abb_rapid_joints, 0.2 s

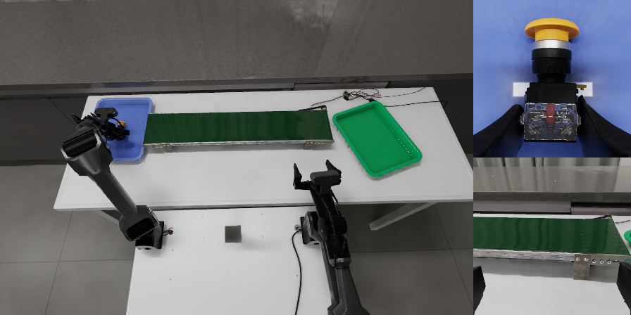R joints 5 0 3 6 13 -5, 177 -266 165, 98 8 -18, 9 -100 0, 100. L joints 32 121 -73 -27 31 52, 407 473 25, 40 0 -92, 1 -100 1, 37. Camera -189 -20 946, 46 0 -89, -3 -100 -1
T_ROB_R: MoveAbsJ [4.7,-0.3,3.4,6.4,13.0,-5.0], vmax, fine, tool0;
T_ROB_R: g_MoveTo 99.8;
T_ROB_L: MoveAbsJ [32.1,120.8,-72.7,-26.8,30.6,51.9], vmax, fine, tool0;
T_ROB_L: g_MoveTo 36.7;

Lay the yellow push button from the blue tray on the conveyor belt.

T_ROB_L: MoveAbsJ [32.1,120.5,-72.7,-26.5,31.0,51.5], vmax, fine, tool0;
T_ROB_L: g_MoveTo 0.0;
